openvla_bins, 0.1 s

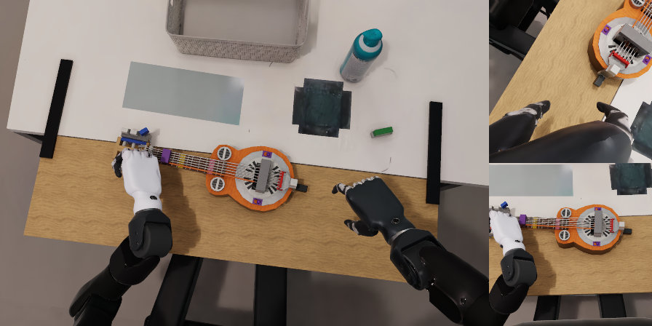R 201 94 887, -36 24 90, -38 -92 10, 58, tips -17 84 170, -16 161 178, -33 104 137, -39 104 115, -53 104 115. L -251 12 972, -40 2 92, 24 -96 13, 8, tips 42 113 146, 40 153 143, 50 116 106, 63 116 91, 86 113 82. Camera 1038, 0 -20 -98

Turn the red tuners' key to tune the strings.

128 128 128 128 128 128 233 128 128 128 128 128 128 128 128 128 128 128 128 128 128 128 127 128 128 128 128 128 0 128 128 128 128 128 128 128 128 128 128 128 128 128 128 128
